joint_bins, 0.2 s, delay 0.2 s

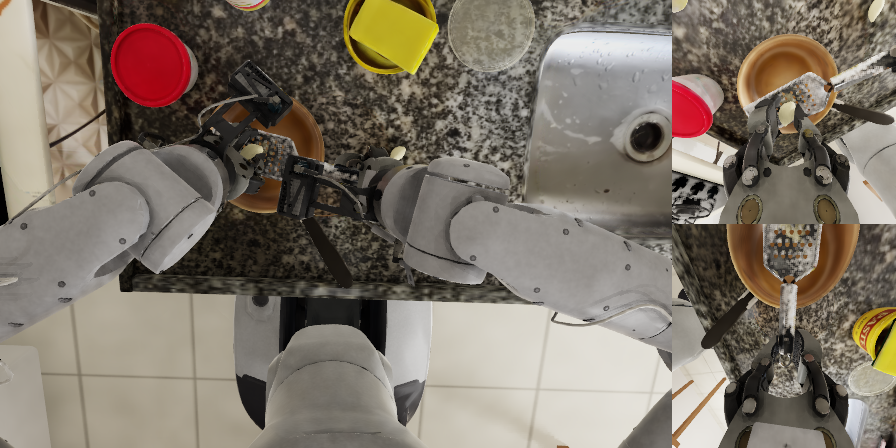R joints 4 -58 -1 -102 -2 -9 68, 377 3 128, 0 38 -92, 98 -17 -7, 20. L joints 0 -42 -3 -107 -1 18 -73, 405 138 127, 11 -20 -97, -63 -77 9, 17. Camera 472 24 767, -25 -1 -97, 4 -100 0

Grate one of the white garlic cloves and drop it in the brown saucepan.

130 128 126 128 129 128 127 0 125 135 134 129 125 120 132 3
